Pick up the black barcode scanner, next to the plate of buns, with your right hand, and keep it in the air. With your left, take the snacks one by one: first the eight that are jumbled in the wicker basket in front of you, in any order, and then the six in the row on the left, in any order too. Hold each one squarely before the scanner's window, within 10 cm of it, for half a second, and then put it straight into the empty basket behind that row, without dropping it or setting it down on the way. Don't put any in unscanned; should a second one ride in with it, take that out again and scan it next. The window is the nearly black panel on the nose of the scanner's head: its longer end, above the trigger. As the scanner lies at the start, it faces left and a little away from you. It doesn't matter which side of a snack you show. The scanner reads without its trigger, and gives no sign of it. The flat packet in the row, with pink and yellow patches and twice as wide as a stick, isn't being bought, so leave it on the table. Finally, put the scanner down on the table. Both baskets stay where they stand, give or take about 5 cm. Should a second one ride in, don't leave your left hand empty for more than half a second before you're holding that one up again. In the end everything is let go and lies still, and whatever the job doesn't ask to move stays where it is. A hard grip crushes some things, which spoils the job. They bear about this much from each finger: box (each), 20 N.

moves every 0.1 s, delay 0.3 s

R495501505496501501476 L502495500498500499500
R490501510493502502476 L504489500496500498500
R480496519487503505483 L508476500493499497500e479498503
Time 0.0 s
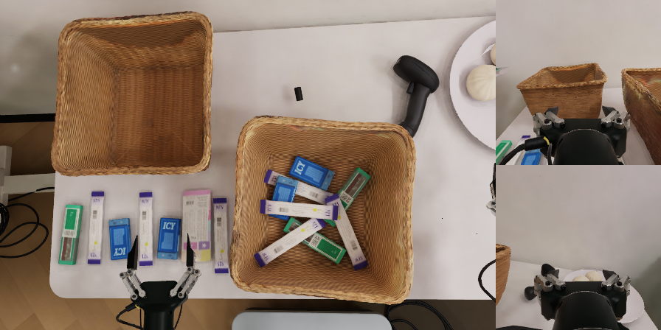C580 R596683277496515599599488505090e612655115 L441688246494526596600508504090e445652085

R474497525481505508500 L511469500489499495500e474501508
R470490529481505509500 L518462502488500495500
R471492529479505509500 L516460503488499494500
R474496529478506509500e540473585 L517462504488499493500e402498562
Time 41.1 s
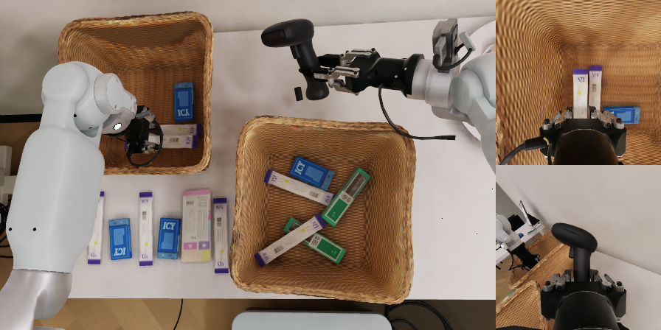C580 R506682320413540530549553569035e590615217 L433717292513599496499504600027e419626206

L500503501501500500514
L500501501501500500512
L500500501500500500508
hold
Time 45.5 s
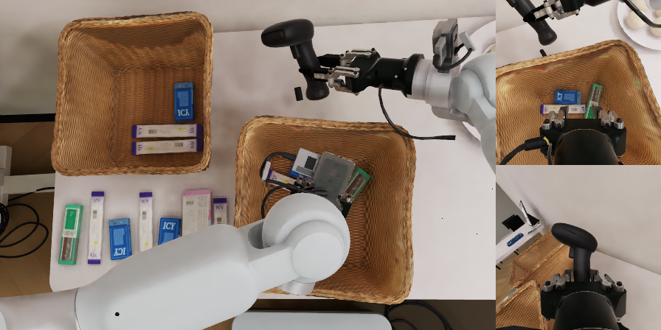C580 R506682320413540530549553569035e590615217 L516694263516595526591496459048e420611214

L504530502501508502500
L501520499500503501500e510491507
L499508502e505488507
L498500503
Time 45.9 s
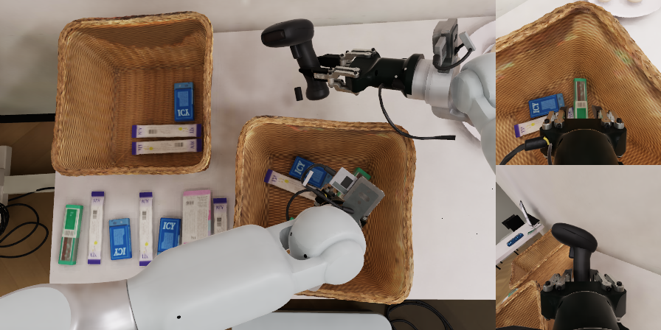C580 R506682320413540530549553569035e590615217 L524712260519595525579500438048e428615216

L499499502
hold
hold
L501502502500500501500
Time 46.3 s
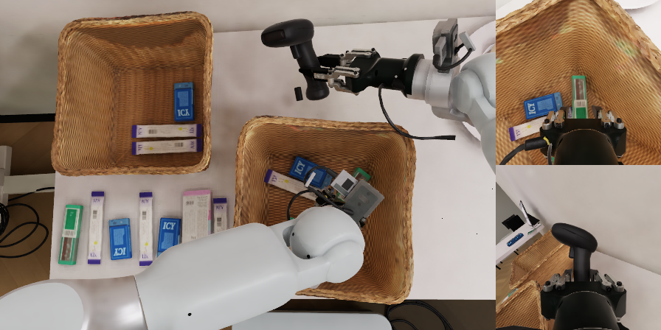C580 R506682320413540530549553569035e590615217 L525717260519595524577501436048e430613218

L502504503501500502500
L502503503e512485508
L502504502501499502500e514481510
L500504507503500503500
L500504504
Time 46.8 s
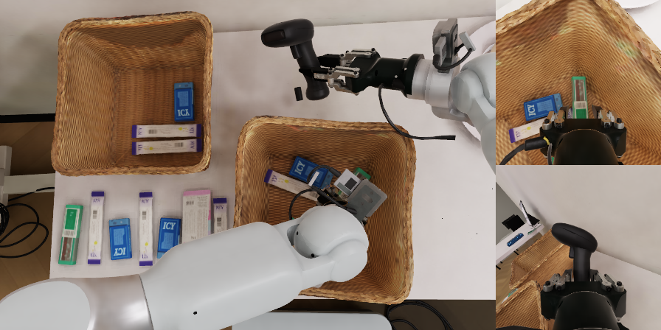C580 R506682320413540530549553569035e590615217 L525719260518595524577502436048e432612219

L500505503501499502500e512489506
L501506503e516487507
L501503505502500502500
L498504505
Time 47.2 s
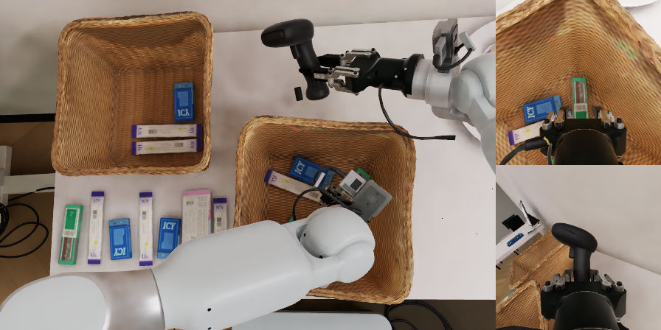C580 R506682320413540530549553569035e590615217 L526720261515595526578505437048e437608221

L500506501
L500506500e507494503
L500507499e508493503
L499505502
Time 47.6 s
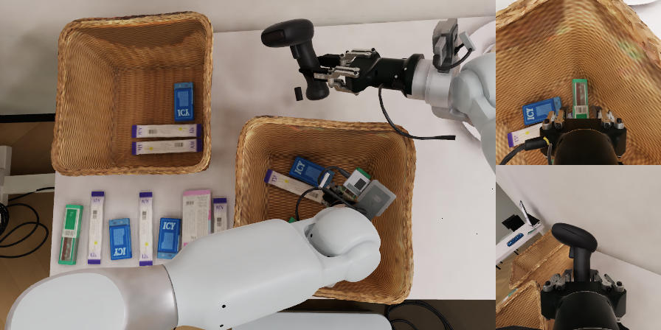C580 R506682320413540530549553569035e590615217 L526722263513595528578507438048e441605223

L498504502500500500495
L500502500500500500495
L500501499500500500493
L500501499500500500493
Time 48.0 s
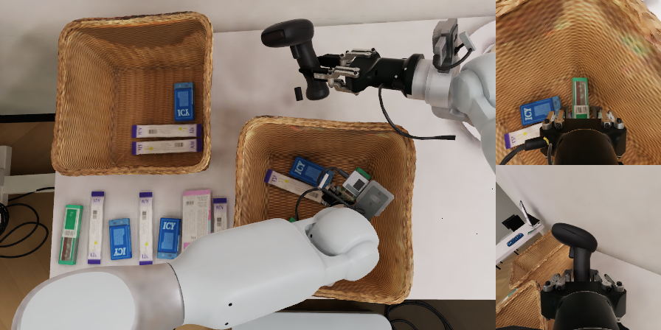C580 R506682320413540530549553569035e590615217 L526724263513595528578507438048e443604223

L500502499500500500493e504495502
L500502499500500500493e505494502
L500499501500501501493
L500499501500500500493
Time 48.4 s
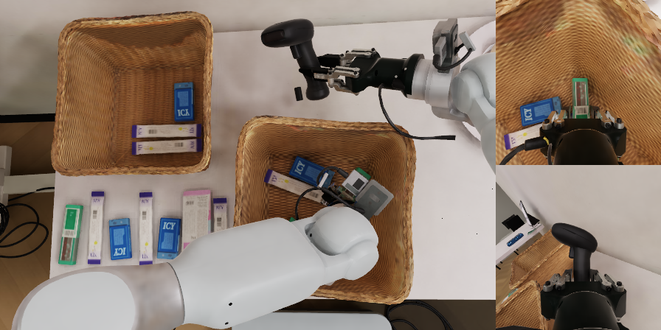C580 R506682320413540530549553569035e590615217 L526724263514595528578507438039e443604223

L501499501500500500493
L501500500500500500495
L500500500500500500495
L499500500500500500506
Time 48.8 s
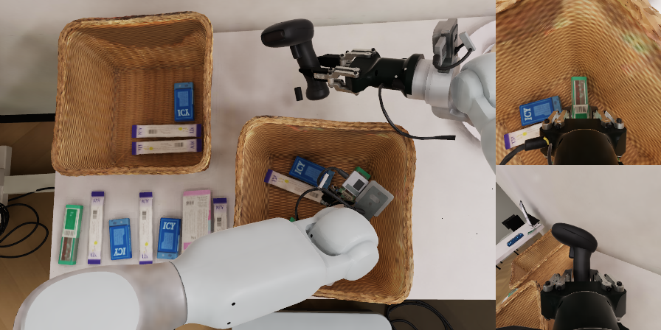C580 R506682320413540530549553569035e590615217 L526725263513595528578507437034e444603224

hold
hold
hold
hold
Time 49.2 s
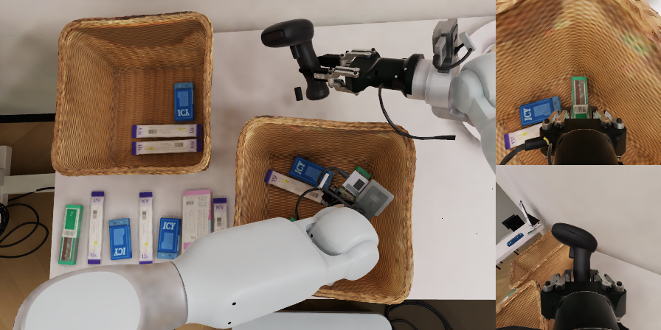C580 R506682320413540530549553569035e590615217 L526725263513595528578507437034e444602224

L501495500
L501490500
L501473501
L501459501500499499500
L502444503502498494500
L501437503503497492500
L495436507504495488500
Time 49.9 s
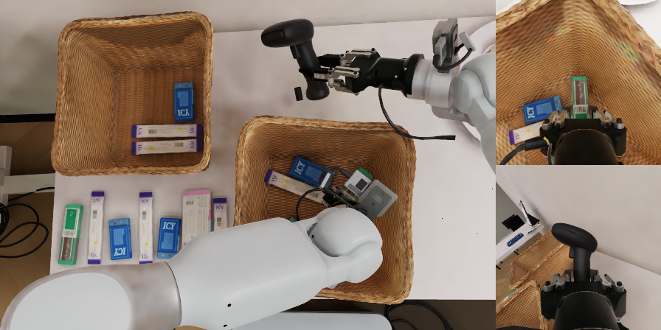C580 R506682320413540530549553569035e590615217 L526720262513595527578507438034e443600224

L493436512505494484500
L480445521504493481500
L476450528505492479500
L465460537505490479500
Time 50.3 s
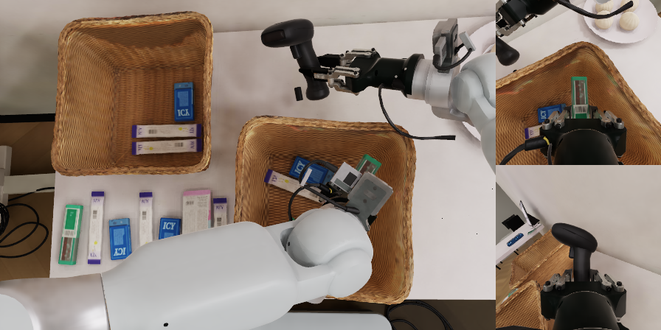C580 R506682320413540530549553569035e590615217 L526693265525591532582498443034e427588221

L464465539505490478500
L459472544505489478500
L458477545505489478500e465522466
L456480547505489479500e473525471
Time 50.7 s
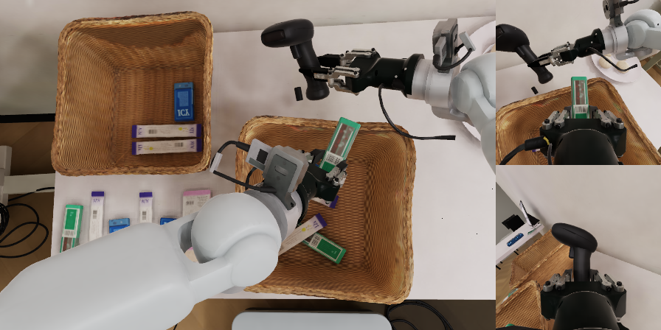C580 R506682320413540530549553569035e590615217 L516674278547577543584475452034e404585209

L455482547504490479500
L455482548504491481500
L454484550504490483500
L464489545503492487500
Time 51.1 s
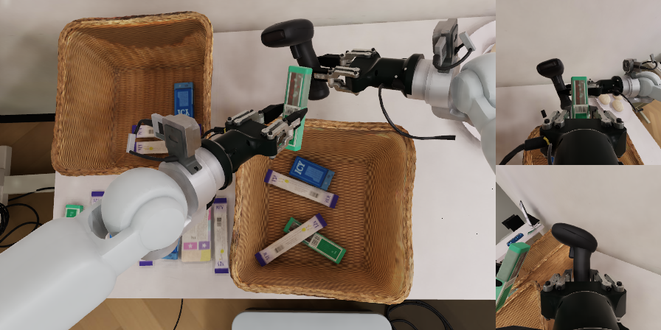C580 R506682320413540530549553569035e590615217 L501663296563555555578451461034e391592197

L472495539502494491500
L487499526501496494500e507516505
L495503516501498497500e506515503
L500504506
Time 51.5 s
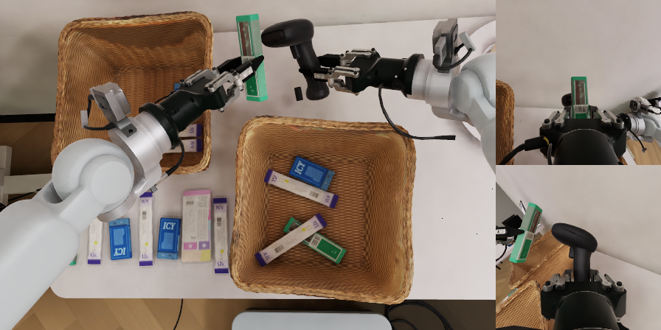C580 R506682320413540530549553569035e590615217 L486656314567537565569436466034e390597194

L500502502
hold
hold
hold
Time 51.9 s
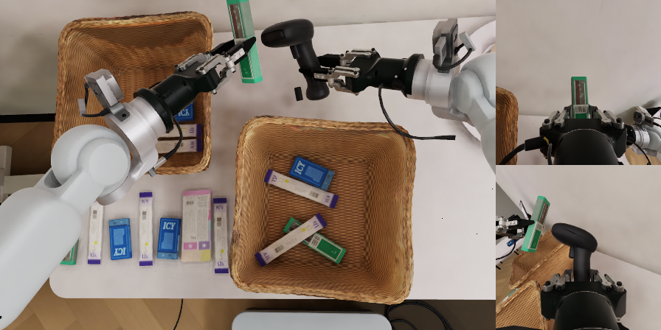C580 R506682320413540530549553569035e590615217 L485656320567533567567433466034e392601196

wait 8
L493501499499497500500
L486501499498495499500
L470506500495489498500
L457512502492483498500
L453518502491478497500
L453520504490476496500e492512485
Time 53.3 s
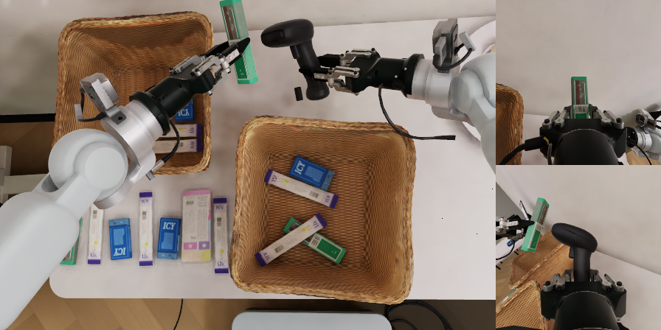C580 R506682320413540530549553569035e590615217 L480657320563534570568432472034e390601194

L458522503489476496500e497514490
L459520505489474496500
L463521504489474496500
L467522504489475496500
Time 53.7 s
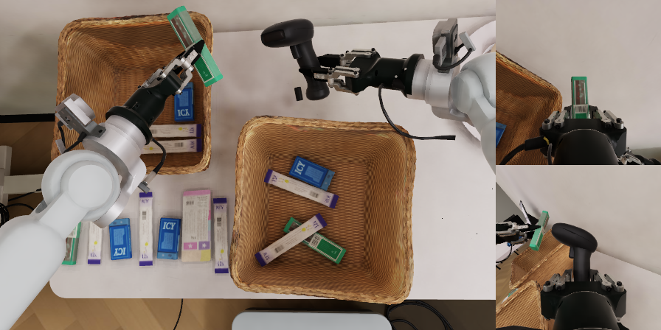C580 R506682320413540530549553569035e590615217 L461665322539543581569427506034e387603189

L468525503489476496500
L466526505489475496500
L466531504489474497500e522521516
L468533505489474497500e527524518
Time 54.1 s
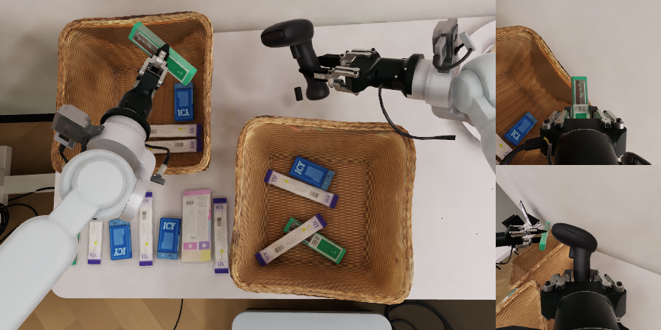C580 R506682320413540530549553569035e590615217 L445674324509556583555428542034e389607190

L469542503489474496500
L466545503489474496500
L467551502490477497500
L467554502492481498500e544530515
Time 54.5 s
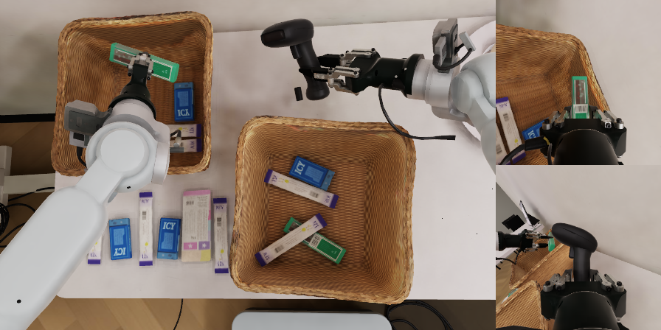C580 R506682320413540530549553569035e590615217 L432687326483569571530435570034e399615198

L473552500494487499500e538531506
L480551496496492498500
L486536498499496500500
L491526497
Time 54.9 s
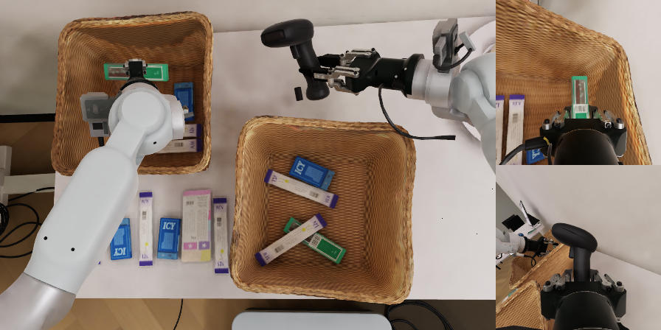C580 R506682320413540530549553569035e590615217 L421707329468577555506444582034e414623205

L497515499
L498508499
L498503500500500500514
L500501500500500500511
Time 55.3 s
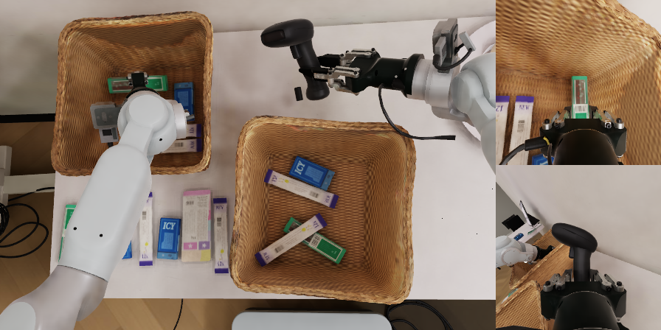C580 R506682320413540530549553569035e590615217 L417720328466578552501445584034e423630206

L501501500500500500508
L500500500
hold
hold
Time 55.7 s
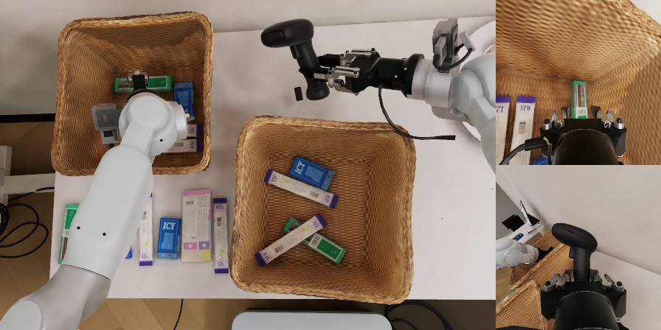C580 R506682320413540530549553569035e590615217 L417722328466579552501445584044e424630207

L500492500
L501485499
L507467496
L513452494
L525441492500503499500
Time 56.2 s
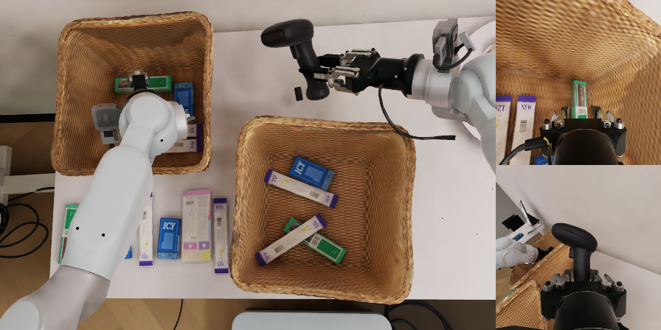C580 R506682320413540530549553569035e590615217 L417721327466579551501446584045e423630206

L532439487498504498500e479488494
L536440484497505498500e485490496
L539444482496505496500
L541449478494506497500
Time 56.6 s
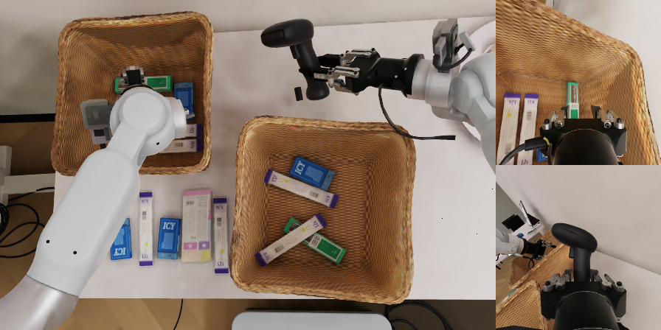C580 R506682320413540530549553569035e590615217 L422703322466580549501448585045e413623204

L543451477494507497500
L548462472493508497500e501487507
L550469469492507497500e505489509
L555478467491507496500
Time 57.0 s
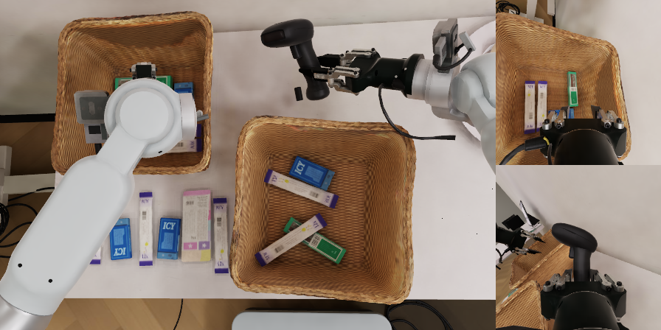C580 R506682320413540530549553569035e590615217 L435684314472585545504455589045e408618204

L557482467492508496500
L553489465492508498500
L553494465491508498500
L552502465491509498500
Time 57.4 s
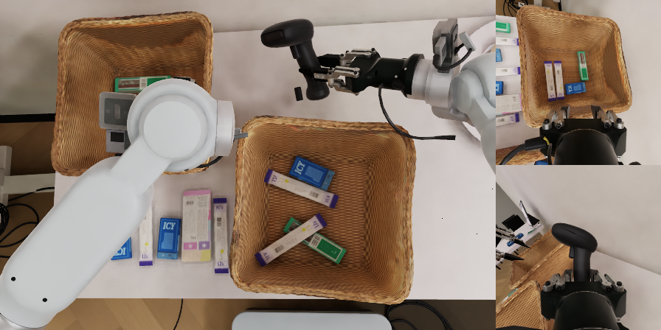C580 R506682320413540530549553569035e590615217 L459672298483592534511468594045e409610208

L551508466491508498500
L547522467490507497500
L542530471491507497500
L528547478491506497500
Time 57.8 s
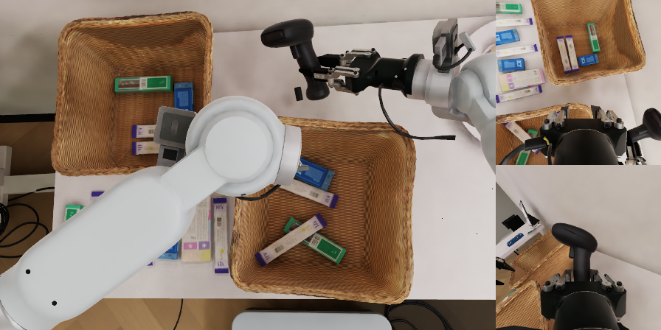C580 R506682320413540530549553569035e590615217 L481671283490597523521480596045e414600214

L519558485491506497500
L506565492491505498500e516551489
L502565496492504498500e518553486
L501559494493502497500
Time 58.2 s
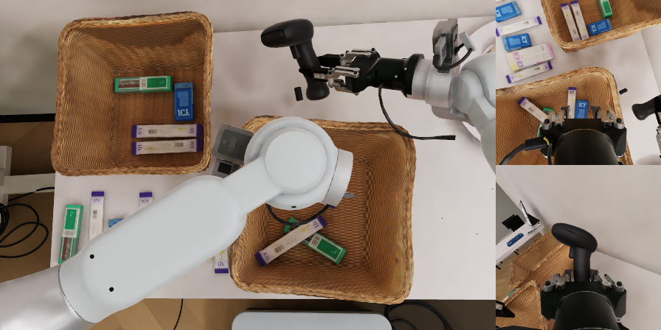C580 R506682320413540530549553569035e590615217 L497685273497599511531491595045e423607217

L499550498495501498500
L499531500497501499500
L499518499e509515494
L500507500e505511495
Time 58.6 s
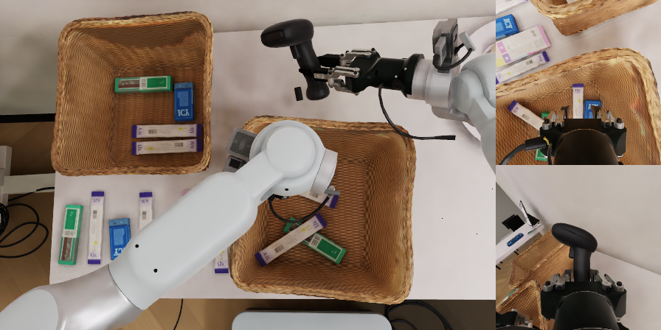C580 R506682320413540530549553569035e590615217 L498707271500600502536498593045e428623213

L502504497
hold
hold
hold
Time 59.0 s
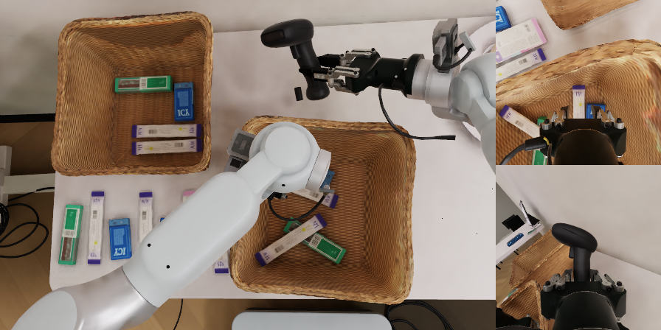C580 R506682320413540530549553569035e590615217 L498717271501600500537500593045e431628211

L499502500
L497505500
L497506500
L496506500
L496506501
L496506501
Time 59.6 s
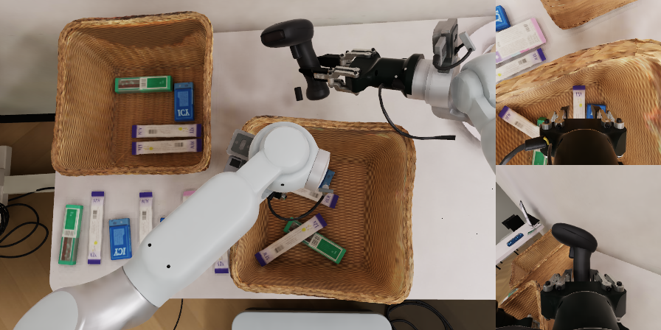C580 R506682320413540530549553569035e590615217 L498718271501600500537500593045e431629210

L495506501
L496507501
L496506501e503506497
L497507501
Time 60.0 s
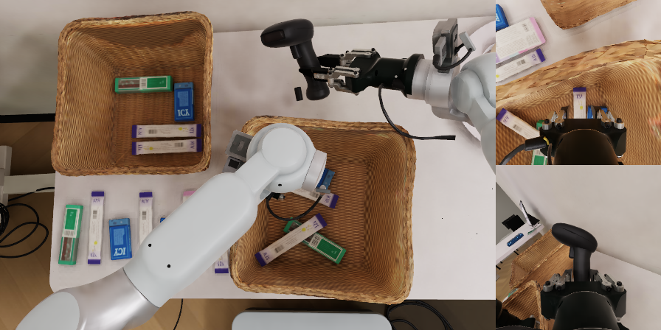C580 R506682320413540530549553569035e590615217 L497720271501600500537500593045e431630210

L500507499
L499506500
L499506501
L500507501
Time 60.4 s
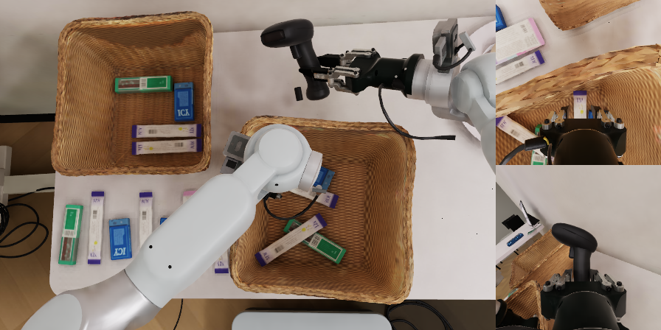C580 R506682320413540530549553569035e590615217 L496722271501600500537500593045e432632209

L500506500
L500503500499500500495
L500501500499500500495
L500500500500500500492
